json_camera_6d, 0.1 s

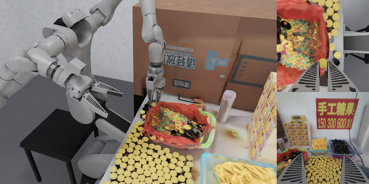R -95 45 853, 87 49 -4, -34 54 -77, 119. L 89 59 1287, 0 82 57, -94 -20 29, 24. Camera 896, 0 -83 -56
{"right": {"position": [-0.095, 0.045, 0.853], "rotation": [0.357, -0.687, -0.633, -0.336, 0.537, -0.774], "gripper": 0.119}, "left": {"position": [0.089, 0.059, 1.287], "rotation": [-0.353, 0.530, -0.771, -0.936, -0.201, 0.290], "gripper": 0.024}}

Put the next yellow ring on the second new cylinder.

{"right": {"position": [-0.095, 0.045, 0.853], "rotation": [0.357, -0.687, -0.633, -0.336, 0.537, -0.774], "gripper": 0.119}, "left": {"position": [0.053, 0.037, 1.317], "rotation": [-0.346, 0.530, -0.774, -0.938, -0.197, 0.285], "gripper": 0.019}}
